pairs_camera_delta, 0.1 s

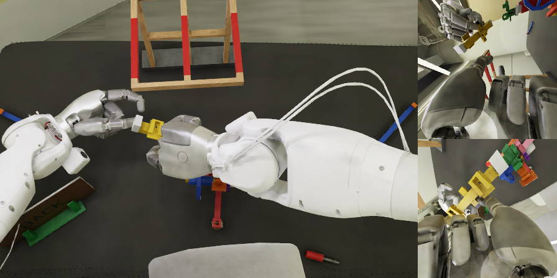R -65 20 776, -22 -14 96, 93 27 25, 12, tips -45 -81 193, -43 -98 193, -28 -73 100, -8 -77 94, 10 -85 84. L -141 -47 842, 98 17 -6, 17 -69 70, 24, tips -48 76 193, -47 108 191, -28 77 99, -7 79 94, 11 85 83. Camera 1015, 0 -32 -95

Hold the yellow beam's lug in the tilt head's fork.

R: position x=+41 y=+8 z=+3 rotation rx=+2.1 ry=+7.0 rz=-5.6 grip=-12 thumb thumb_x=+0 thumb_y=+1 thumb_z=+0 index index_x=+0 index_y=+0 index_z=+0 middle middle_x=+0 middle_y=+0 middle_z=+0 | L: position x=+29 y=-5 z=+17 rotation rx=-5.3 ry=-4.4 rz=+1.5 grip=+3 thumb thumb_x=+0 thumb_y=+1 thumb_z=+0 index index_x=+0 index_y=+0 index_z=+0 middle middle_x=+0 middle_y=+0 middle_z=+0 ring ring_x=+0 ring_y=+0 ring_z=+0
